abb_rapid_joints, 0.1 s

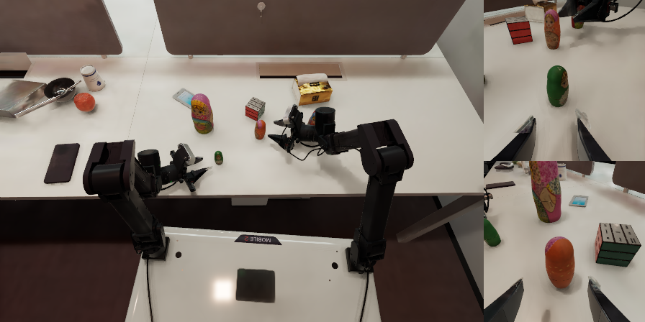R joints 15 117 58 31 -53 -23, 422 -47 73, 30 91 -30, 95 -32 -3, 60. L joints 10 92 13 44 60 34, 280 197 39, 53 -79 -31, -83 -56 1, 42. Camera -187 45 866, 51 2 -86, 6 -100 1
T_ROB_R: MoveAbsJ [15.2,117.1,58.4,31.0,-53.0,-22.7], vmax, fine, tool0;
T_ROB_R: g_MoveTo 60.1;
T_ROB_L: MoveAbsJ [9.8,92.1,12.7,43.9,60.2,34.1], vmax, fine, tool0;
T_ROB_L: g_MoveTo 42.2;

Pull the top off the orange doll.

T_ROB_R: MoveAbsJ [15.2,116.9,58.5,31.8,-53.2,-22.6], vmax, fine, tool0;
T_ROB_R: g_MoveTo 60.7;
T_ROB_L: g_MoveTo 43.1;
